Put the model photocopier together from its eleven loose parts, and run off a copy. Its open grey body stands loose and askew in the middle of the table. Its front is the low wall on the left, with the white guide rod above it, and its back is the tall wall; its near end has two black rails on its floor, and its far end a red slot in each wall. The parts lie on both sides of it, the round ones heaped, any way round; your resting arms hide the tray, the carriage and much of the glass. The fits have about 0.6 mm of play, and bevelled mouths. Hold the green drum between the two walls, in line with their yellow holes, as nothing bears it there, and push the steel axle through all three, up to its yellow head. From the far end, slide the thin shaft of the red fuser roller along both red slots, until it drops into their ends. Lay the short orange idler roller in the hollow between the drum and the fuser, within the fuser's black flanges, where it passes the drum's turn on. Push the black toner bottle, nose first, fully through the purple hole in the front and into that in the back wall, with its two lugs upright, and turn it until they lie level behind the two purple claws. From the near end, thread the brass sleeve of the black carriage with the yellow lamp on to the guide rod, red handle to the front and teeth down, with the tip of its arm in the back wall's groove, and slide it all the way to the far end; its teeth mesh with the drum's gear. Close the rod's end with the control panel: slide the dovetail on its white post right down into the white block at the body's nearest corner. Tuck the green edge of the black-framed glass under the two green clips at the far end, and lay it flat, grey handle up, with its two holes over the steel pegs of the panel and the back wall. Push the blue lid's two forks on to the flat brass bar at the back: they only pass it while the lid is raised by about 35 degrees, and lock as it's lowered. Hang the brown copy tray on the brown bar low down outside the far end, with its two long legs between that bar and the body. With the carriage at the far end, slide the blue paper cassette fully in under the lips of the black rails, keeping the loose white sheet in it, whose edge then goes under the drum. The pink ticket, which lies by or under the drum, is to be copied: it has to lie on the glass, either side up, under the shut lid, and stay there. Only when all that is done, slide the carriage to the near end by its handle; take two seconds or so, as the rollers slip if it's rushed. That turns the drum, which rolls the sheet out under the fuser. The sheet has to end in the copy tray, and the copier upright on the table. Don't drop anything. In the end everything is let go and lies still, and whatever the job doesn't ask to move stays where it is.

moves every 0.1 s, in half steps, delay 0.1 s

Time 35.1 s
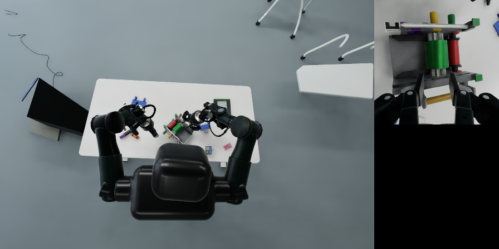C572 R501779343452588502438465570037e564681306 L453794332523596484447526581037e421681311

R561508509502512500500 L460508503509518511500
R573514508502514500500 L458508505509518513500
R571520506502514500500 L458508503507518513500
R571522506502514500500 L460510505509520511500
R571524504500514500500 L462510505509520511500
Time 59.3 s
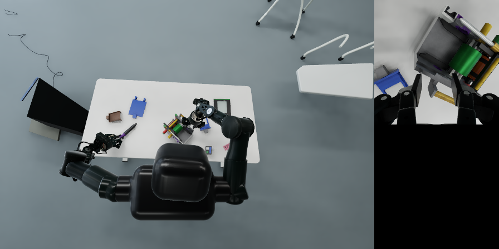C572 R507780339478597495404479517043e553677307 L391818334542573554579500439023e375716275

R550506504505484490500 Le497506486
R545522504503488492500 Le497506484
R551540506505482492500
R550542502503486492500
R550540502505484492500
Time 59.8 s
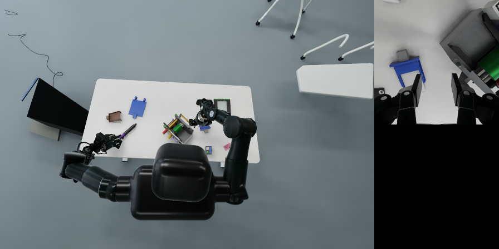C572 R521785342489599499401488496043e555677307 L390819334542573554579499439023e374716273

R559544505507480489500
R556542501505484490500
R550546502505486492500
R544548502503486492500
R534540497502490494500
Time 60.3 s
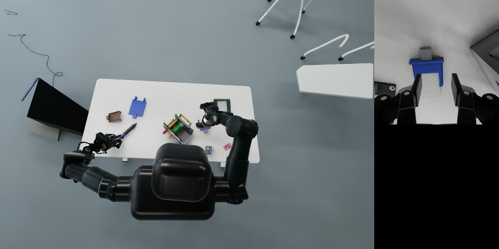C572 R534796344496600504402497479043e559683308 L391818334542573554579500439023e374717273

R518536499
R510534497 Le497506488
R508532497 Le497506488
R506526500
R506520500
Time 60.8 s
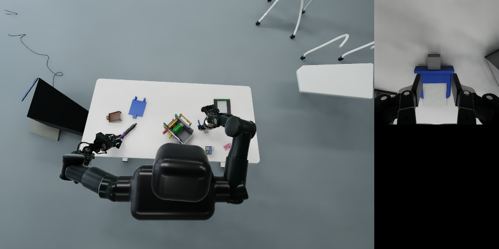C572 R536803344498600504403499476043e559688309 L391818334542573554579500439023e374717271

R506518500
R508518499502498498500
R508516499
R506516498
R504512500e510516499
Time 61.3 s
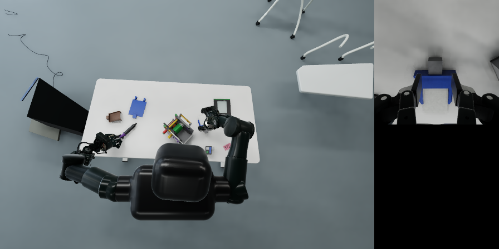C572 R537808344498600505403499475043e559692310 L391818334542573554579500439023e374717271

R506506500e510512499
R506502498
R506502500
R504502500
R504500500
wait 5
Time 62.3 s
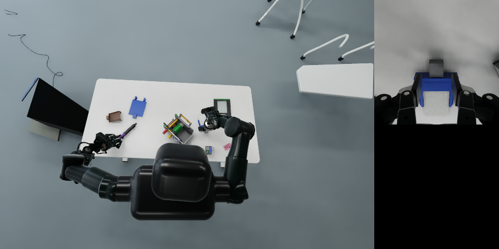C572 R537809344498600505403500475043e560694310 L391818334542573554579500439023e373716271

R500522502 L502476498
R498544502 L504452498
R498548498 L523448488495500492490
R498538496 L544460474489502487490
R498524498 L538476477491502491490
R498518498 L538480479493500491490
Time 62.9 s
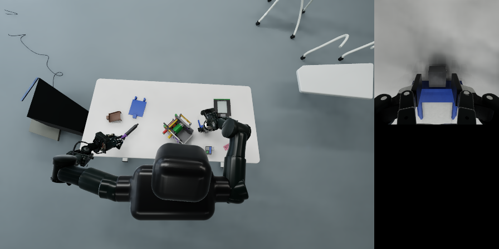C572 R538817344499600505403500475043e558701310 L397810330546573550579492439023e370708269

R498516500 L550482470489500485490
R498516498e508524497 L559480465487500483490
R498510498500500500460e512518497 L559478465487500485490
R500504498498502500460 L559478465487500485490
R500502500498500500470 L555480465487502485490
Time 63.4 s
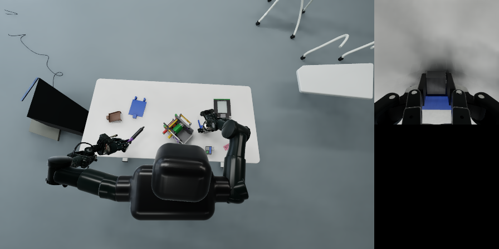C572 R537820344499600505403500475027e559705310 L411805321556572542576475440022e369703267

R498502500500500500476 L557480465487502483490
R496502498500500500476 L559478465487500483490
R496502498500500502476 L559480463487500485490
R498500498e510506497 L557480463487500485490
R498500498 L559480463485502483490
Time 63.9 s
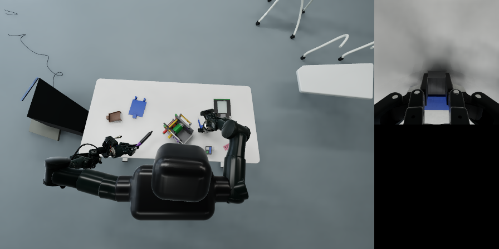C572 R537820344499600505403500475024e559705310 L426799312566567533571457444022e368701266

L559480463485502483490
L559480463487500483490
L561480463487500483490
L561482461485502485490
L563482461485502485490
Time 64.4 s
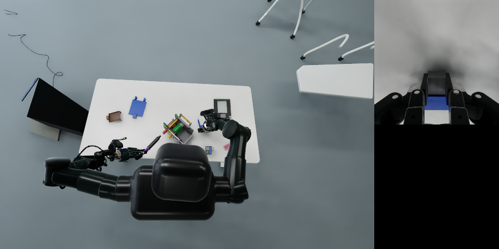C572 R537820344498600505403500475024e560706310 L440794303576561524563441450022e368701265

L563482461485500483490
L553486466487500485490
Re510510497 L544502470489502489490
Re512510497 L542514472491502489490
L531530483493500493490
